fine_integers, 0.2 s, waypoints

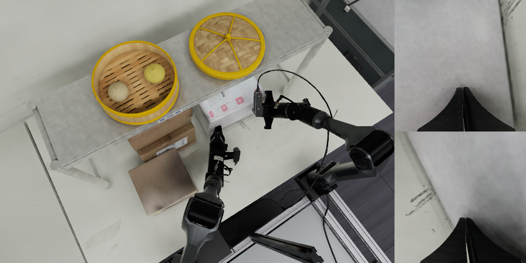R 352 -237 86, 54 20 -82, 78 -47 41, 0. L 363 -69 74, 78 -58 -24, -24 8 -97, 0. Camera 114 180 1099, 26 -16 -95, -52 -86 0
35162,-23743,8604,24271,15449,8938,0,36310,-6871,7398,-10309,18776,-15211,0

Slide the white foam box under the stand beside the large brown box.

36536,-24377,9686,23836,15019,9353,0,37082,-6320,7305,-10412,18683,-14978,0
